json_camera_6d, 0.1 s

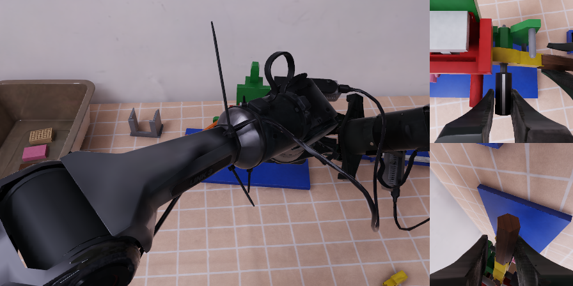R 184 -2 638, -55 9 83, -17 96 -22, 25. L 108 14 593, 8 22 97, 99 6 -9, 17. Camera 543, -3 -68 -73
{"right": {"position": [0.184, -0.002, 0.638], "rotation": [0.818, 0.263, 0.511, -0.174, 0.961, -0.217], "gripper": 0.025}, "left": {"position": [0.108, 0.014, 0.593], "rotation": [0.079, -0.974, 0.211, 0.994, 0.060, -0.092], "gripper": 0.017}}

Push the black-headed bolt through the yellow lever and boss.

{"right": {"position": [0.184, -0.002, 0.638], "rotation": [0.819, 0.262, 0.510, -0.173, 0.961, -0.215], "gripper": 0.025}, "left": {"position": [0.109, 0.008, 0.597], "rotation": [0.082, -0.975, 0.207, 0.993, 0.064, -0.095], "gripper": 0.002}}
